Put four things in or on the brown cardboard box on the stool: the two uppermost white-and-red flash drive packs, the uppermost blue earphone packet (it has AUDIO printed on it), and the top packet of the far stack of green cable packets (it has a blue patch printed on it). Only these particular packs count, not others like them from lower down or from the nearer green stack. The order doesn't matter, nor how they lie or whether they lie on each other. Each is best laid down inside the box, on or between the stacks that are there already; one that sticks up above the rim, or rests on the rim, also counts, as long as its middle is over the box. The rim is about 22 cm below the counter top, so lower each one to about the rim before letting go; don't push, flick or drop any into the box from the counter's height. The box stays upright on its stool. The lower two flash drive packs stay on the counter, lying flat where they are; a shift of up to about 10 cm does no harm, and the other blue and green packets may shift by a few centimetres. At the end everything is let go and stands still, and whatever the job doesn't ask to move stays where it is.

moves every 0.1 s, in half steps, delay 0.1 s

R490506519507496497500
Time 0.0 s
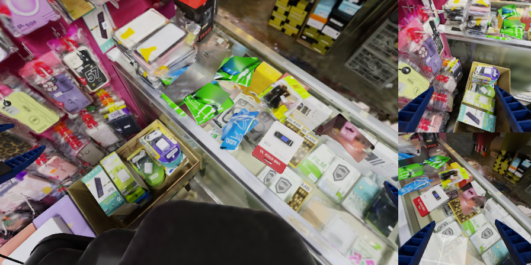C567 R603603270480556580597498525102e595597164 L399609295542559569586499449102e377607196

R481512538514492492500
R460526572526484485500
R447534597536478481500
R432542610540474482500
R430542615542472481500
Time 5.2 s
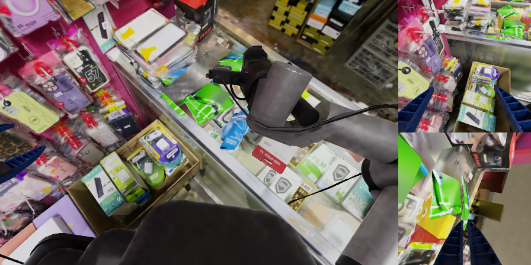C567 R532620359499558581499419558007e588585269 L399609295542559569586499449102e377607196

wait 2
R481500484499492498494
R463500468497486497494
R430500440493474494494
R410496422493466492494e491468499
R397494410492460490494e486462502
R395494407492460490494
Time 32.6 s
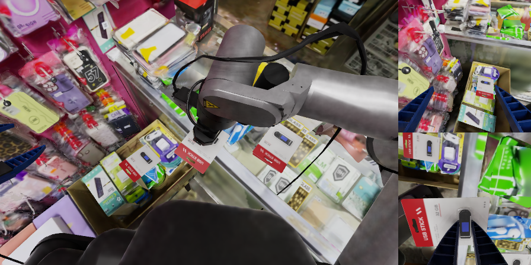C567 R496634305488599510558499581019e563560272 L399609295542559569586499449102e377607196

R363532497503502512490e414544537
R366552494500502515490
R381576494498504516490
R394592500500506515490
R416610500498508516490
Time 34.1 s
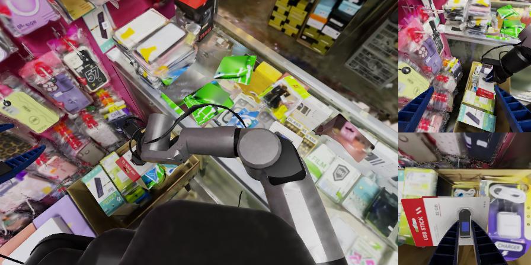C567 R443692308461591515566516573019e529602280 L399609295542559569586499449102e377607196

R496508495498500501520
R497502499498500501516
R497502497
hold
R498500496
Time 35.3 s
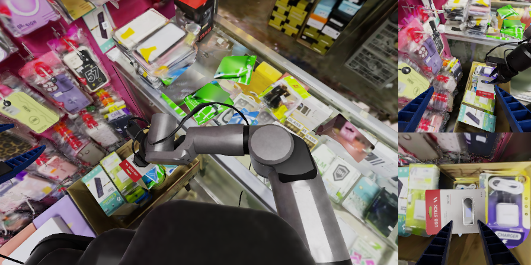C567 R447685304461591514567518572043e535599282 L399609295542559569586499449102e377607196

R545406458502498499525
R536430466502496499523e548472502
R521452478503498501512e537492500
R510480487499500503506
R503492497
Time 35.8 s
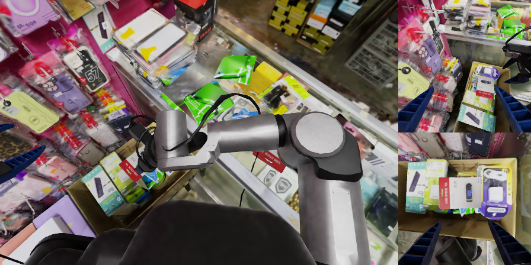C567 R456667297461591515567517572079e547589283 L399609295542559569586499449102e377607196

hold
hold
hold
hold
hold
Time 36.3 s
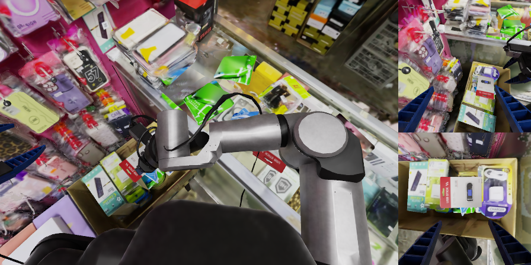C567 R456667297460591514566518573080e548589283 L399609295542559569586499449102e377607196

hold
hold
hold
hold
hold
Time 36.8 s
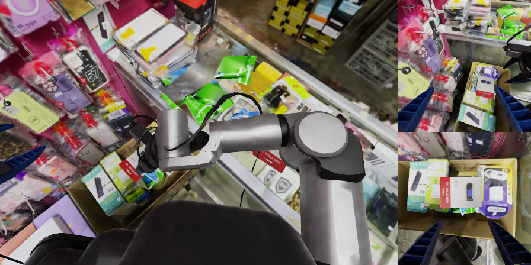C567 R456667297460591514566518573080e548589283 L399609295542559569586499449102e377607196

hold
hold
hold
hold
hold
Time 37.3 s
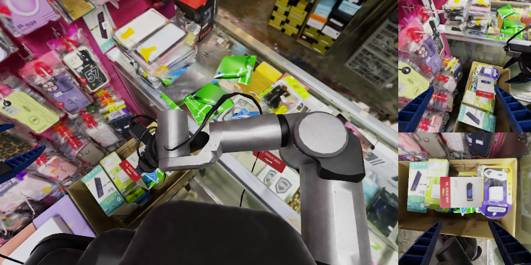C567 R456667297460591514566518573080e548589283 L399609295542559569586499449102e377607196

done
